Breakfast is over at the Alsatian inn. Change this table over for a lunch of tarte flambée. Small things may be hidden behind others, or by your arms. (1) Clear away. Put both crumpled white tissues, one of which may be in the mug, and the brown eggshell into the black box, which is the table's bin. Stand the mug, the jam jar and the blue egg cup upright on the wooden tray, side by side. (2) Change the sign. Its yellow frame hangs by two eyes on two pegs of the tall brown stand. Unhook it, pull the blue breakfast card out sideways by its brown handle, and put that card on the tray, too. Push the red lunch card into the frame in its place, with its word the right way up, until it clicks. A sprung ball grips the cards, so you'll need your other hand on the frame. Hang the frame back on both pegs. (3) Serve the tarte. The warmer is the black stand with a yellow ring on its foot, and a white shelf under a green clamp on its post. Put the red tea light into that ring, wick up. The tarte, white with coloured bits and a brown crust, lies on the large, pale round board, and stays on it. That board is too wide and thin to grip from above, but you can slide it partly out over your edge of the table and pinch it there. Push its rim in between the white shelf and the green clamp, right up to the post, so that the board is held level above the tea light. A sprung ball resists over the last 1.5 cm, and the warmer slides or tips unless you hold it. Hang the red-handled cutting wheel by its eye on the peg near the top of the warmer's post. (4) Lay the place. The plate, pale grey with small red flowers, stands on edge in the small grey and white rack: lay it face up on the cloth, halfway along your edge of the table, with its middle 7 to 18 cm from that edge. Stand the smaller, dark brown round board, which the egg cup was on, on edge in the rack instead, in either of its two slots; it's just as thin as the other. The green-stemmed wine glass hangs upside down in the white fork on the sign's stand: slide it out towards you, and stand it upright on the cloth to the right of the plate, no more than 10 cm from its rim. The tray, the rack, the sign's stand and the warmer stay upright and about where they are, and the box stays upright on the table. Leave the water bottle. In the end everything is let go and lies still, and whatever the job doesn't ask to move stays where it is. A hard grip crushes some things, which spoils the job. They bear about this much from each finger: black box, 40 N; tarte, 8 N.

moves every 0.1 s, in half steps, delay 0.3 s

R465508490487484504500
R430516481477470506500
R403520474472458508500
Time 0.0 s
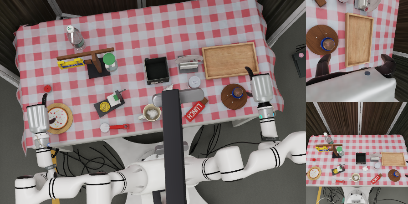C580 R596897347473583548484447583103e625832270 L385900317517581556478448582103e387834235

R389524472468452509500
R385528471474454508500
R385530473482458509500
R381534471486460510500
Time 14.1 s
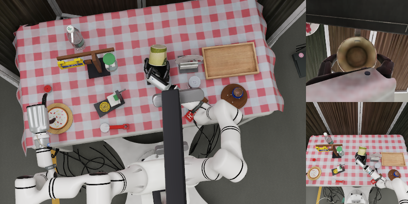C580 R500914369509491599401508510080e569868304 L385900317517581556478448582103e387834235

hold
hold
hold
hold
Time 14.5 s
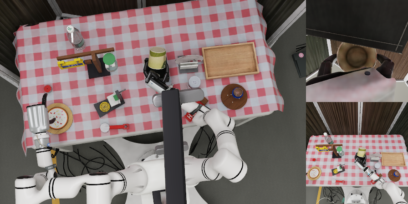C580 R499915368509484598401508510080e566873300 L385900317517581556478448582103e387834235

R503496507486502502490
R502490512471502501490
R501482518459500503490
R501478520453500502490
R501476520451498502490
R501478520451498504490
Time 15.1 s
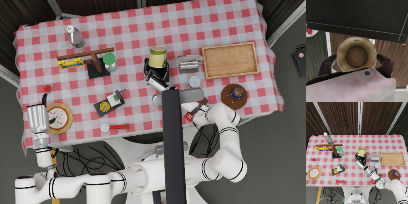C580 R500914370510502599401508510080e571864306 L385900317517581556478448582103e387834235

R502480523453500502490
R500482522453500501490
R500482522453498501490
R502482525455498501490
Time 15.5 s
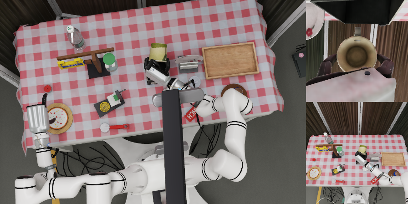C580 R500911373509535593401508507080e577847314 L385900317517581556478448582103e387834235

R531466533473514516490
R560452542489534531490
R570462530487542540490
R564470520487542542490
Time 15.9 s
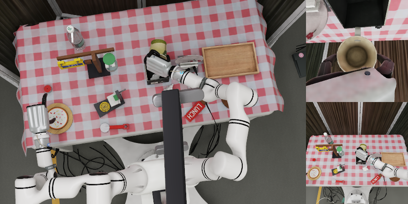C580 R502907379508566575400503508080e579832317 L385900317517581556478448582103e387834235

R559480514485542542490
R555486509485542544490
R551494500485540544490
R549498498483540544490
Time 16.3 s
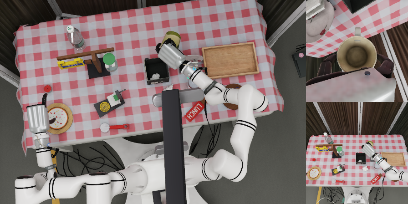C580 R515900384509574567409480535080e587834314 L385900317517581556478448582103e387834235

R547500498483540544490
R547502498485540544490
R551504500485540542490
R554504503483540542490
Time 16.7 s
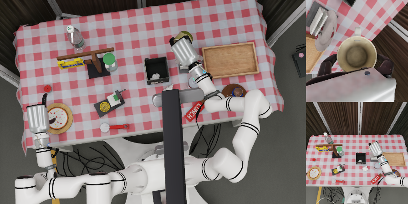C580 R526899385503583556433460563080e593841309 L385900317517581556478448582103e387834235

R561502510481540542490
R567504513481540542490
R578504521481542540490
R587508528480544537490
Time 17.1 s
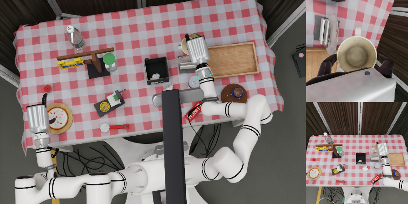C580 R538899386492588546469454583080e596848306 L385900317517581556478448582103e387834235

R594510533478544535490
R599512538478544535490
R582526521480544535490
R566540505480544533490
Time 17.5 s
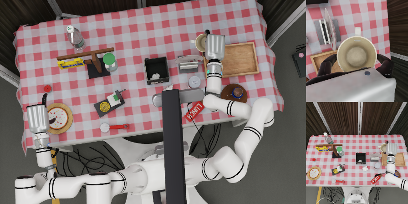C580 R555902390480591537509464593080e599849303 L385900317517581556478448582103e387834235

R530568475480540533490
R503586454484538534490
R487592455488526524490
R491586468492516515490
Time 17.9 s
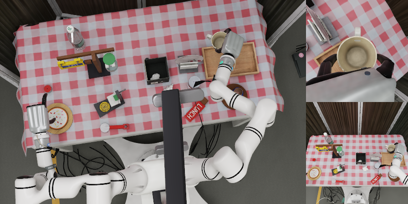C580 R572908393469590532546485588080e599849303 L385900317517581556478448582103e387834235

R494566485497506506490
R495556493
R494534499
R494520499
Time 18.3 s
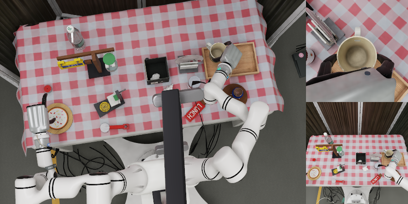C580 R572927386461587531562499579080e594859301 L385900317517581556478448582103e387834235

R496508501
R496504499
R494500501
R494500501
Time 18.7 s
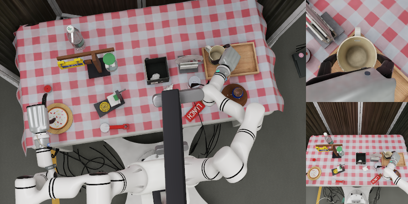C580 R572931386462587531562499579080e592862300 L385900317517581556478448582103e387834235

R494502499
R494502499
R494500501
R496500499
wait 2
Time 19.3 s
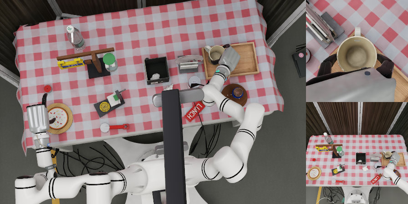C580 R571931386461587531561499579080e592862300 L385900317517581556478448582103e387834235

R500500500500500500522
R500500500500500500522
R500500500500500500517
R500502500498502502505
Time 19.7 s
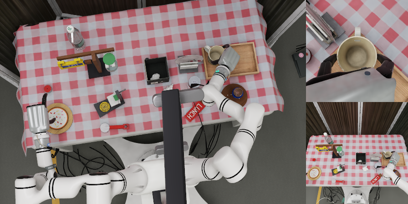C580 R571931385461587531561499579080e592862300 L385900317517581556478448582103e387834235

hold
hold
hold
hold
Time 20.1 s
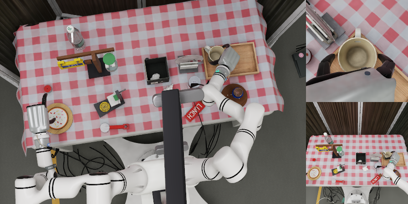C580 R571932386461587531562500579091e592862300 L385900317517581556478448582103e387834235

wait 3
R512468490500498498500
R523436481
R545448461494482485500
R552480440486464471500
R556514416483468465500
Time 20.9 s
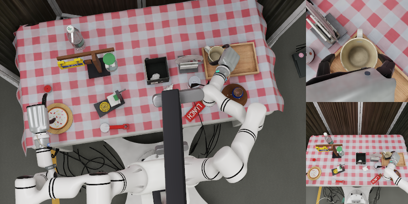C580 R571928384461587530561500580091e595860300 L385900317517581556478448582103e387834235

R556528406483474465500
R553530401481470467500
R558518406483464465500
R551512411488470472500
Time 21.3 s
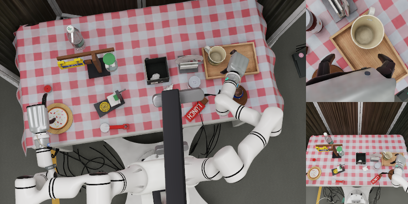C580 R581925371475596515543497590091e608850294 L385900317517581556478448582103e387834235

R545510412491482480500
R535508425494494487500
R530508438499500492500
R516504466
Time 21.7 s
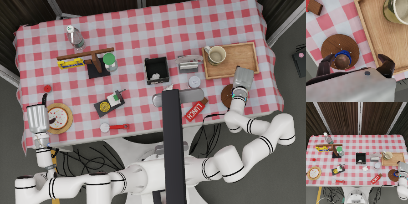C580 R592929350496600501520500598091e617844285 L385900317517581556478448582103e387834235

R506504487
hold
hold
hold
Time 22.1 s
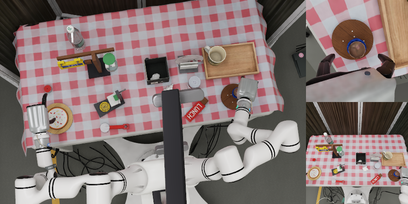C580 R596930342500600500520500598091e619844280 L385900317517581556478448582103e387834235

R498516500500500500472
R496532499498500500472
R496540497498500502488
R498534500
R500526498
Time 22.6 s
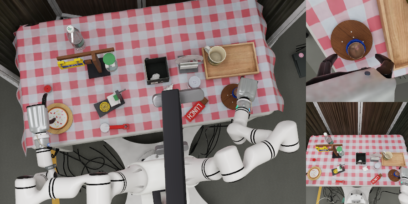C580 R596932343501600501520499598074e619846280 L385900317517581556478448582103e387834235

R501522496
R500512498
R500504498
hold
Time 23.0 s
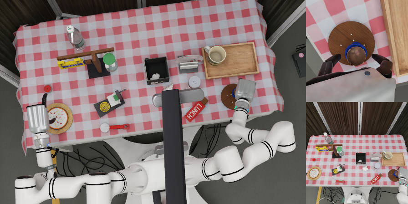C580 R596938343500600500520500598066e617850280 L385900317517581556478448582103e387834235

hold
R500502498500502498465
R500502498500502498465
R500502498500500500490
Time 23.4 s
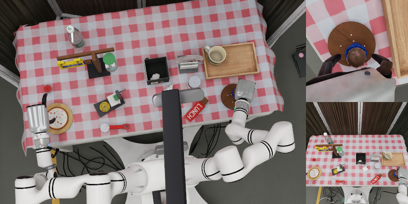C580 R596939343500600500520500598066e617851280 L385900317517581556478448582103e387834235

R500502498500500500494
R500502498498500500494
R500502498498500500494
R500502498500500500504
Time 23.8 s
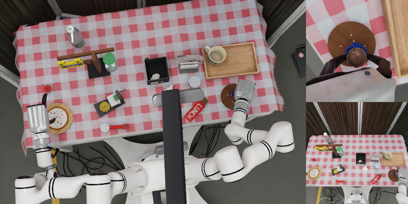C580 R596939343500600500521499598041e617851280 L385900317517581556478448582103e387834235

hold
hold
hold
hold
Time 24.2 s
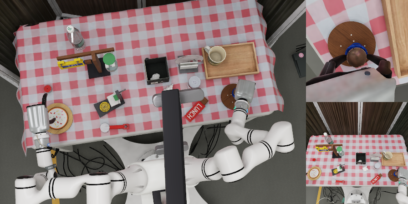C580 R596939343500600500520500598041e617850281 L385900317517581556478448582103e387834235

R494466501498498500500
R489432502496496499500
R446430520492476497500
R407450525485456495500
R381462531488452500500
R386464538494456501500
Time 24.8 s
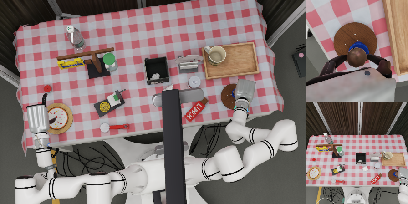C580 R592931342503600495514505599041e617843284 L385900317517581556478448582103e387834235

R386468540497460504500
R387466545503462505500
R387468545507462505500
R388474541507462505500
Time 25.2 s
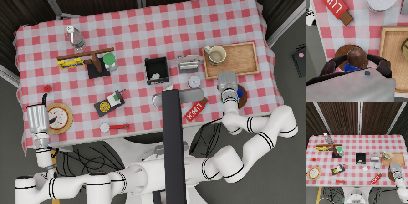C580 R568925348504599487482513597041e612834295 L385900317517581556478448582103e387834235

R383484536507462505500
R379490531505460505500
R378492529505460505500
R379490531507462505500
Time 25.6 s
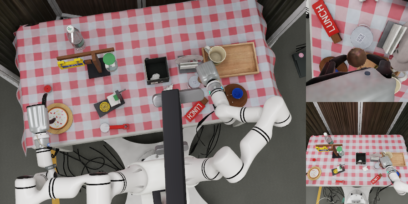C580 R545921356504600492456509590041e604831303 L385900317517581556478448582103e387834235

R380486529507464505500
R380482529505466505500
R384496530506468503500
R388512528508470503500
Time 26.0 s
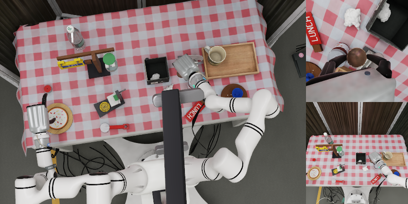C580 R521920361502600496434504575041e594833310 L385900317517581556478448582103e387834235

R429544515504482503500
R469568505502492502500
R494568501
R496554499
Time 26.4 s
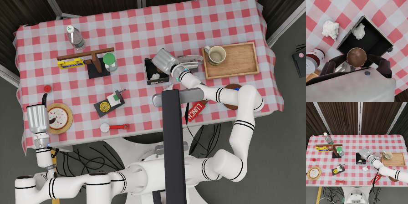C580 R503922366501600500421501562041e585838314 L385900317517581556478448582103e387834235

R496526501
R498506500
R497496504
R499496504
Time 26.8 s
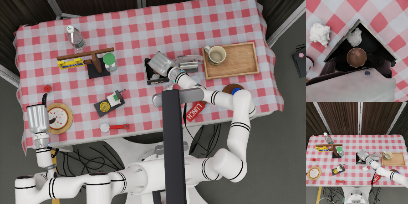C580 R501934366500600500420500560041e582851311 L385900317517581556478448582103e387834235

R499494504
R499496504
R498496502
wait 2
R500498502500500498522
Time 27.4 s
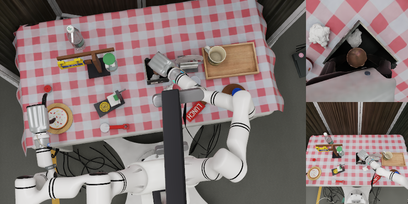C580 R500934366500600500420500560041e582852311 L385900317517581556478448582103e387834235

R500498502500500498522
R500482502500500500511
R502470500500500500505
R501450504
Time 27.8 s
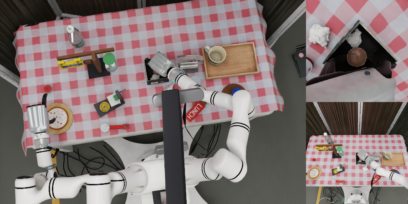C580 R500934366500600500420500560050e582850312 L385900317517581556478448582103e387834235

R502438502
R499432504
R502434502
R502460502
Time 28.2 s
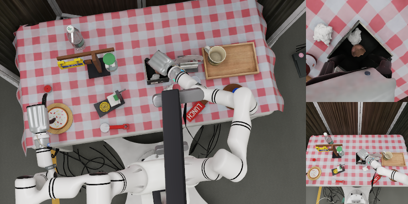C580 R500925366500600500420500560051e582842314 L385900317517581556478448582103e387834235

R502488502
hold
hold
hold
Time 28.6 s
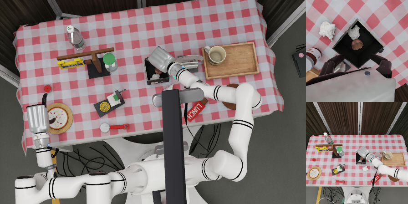C580 R500916367500600500420500560051e583833316 L385900317517581556478448582103e387834235

R492506462496492489523
R484512424491484480523
R520508414504500474512
R568502428523522471500
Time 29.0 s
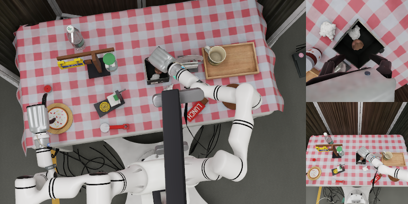C580 R500917365502600499420502560056e581832316 L385900317517581556478448582103e387834235

R593518428515518472500
R593536424500508476500
R560566455515508484500
R522586487536510492500
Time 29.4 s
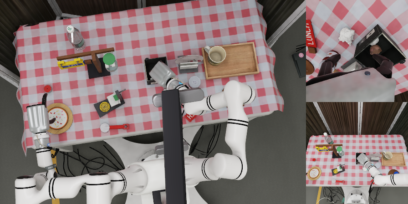C580 R509919347522598505424513564070e572827318 L385900317517581556478448582103e387834235

R493584495537508498500
R486570502532506501500
R491538505518504501500
R499514496
